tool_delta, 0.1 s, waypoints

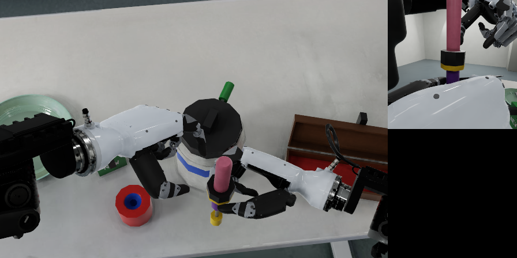R 30 658 234, -89 -8 -45, -45 -2 89, 16, tips -26 120 184, -32 163 205, -38 125 157, -59 130 148, -79 136 140. L -2 595 253, 64 70 -31, 41 2 91, 50, tips 9 107 196, 10 189 202, 23 127 151, 45 133 145, 66 138 140. Camera 888, 0 88 47, 100 0 0

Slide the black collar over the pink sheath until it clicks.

R500500500499500500484t500499500i500500500 L504501490500500500506t500501500i500499500
